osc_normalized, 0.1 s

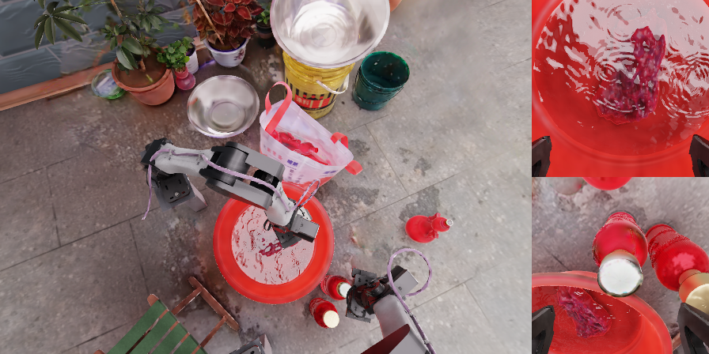R 340 -252 300, 2 1 -100, -66 -75 -2, 79. L 244 26 232, 4 0 -100, 0 -100 0, 90. Camera 137 -59 1167, 14 28 -95, 89 -46 0

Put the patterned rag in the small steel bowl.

[-0.002, -0.001, -0.001, 0.000, 0.000, 0.000, -0.74, -0.005, -0.008, -0.016, 0.000, 0.010, 0.003, -1.00]
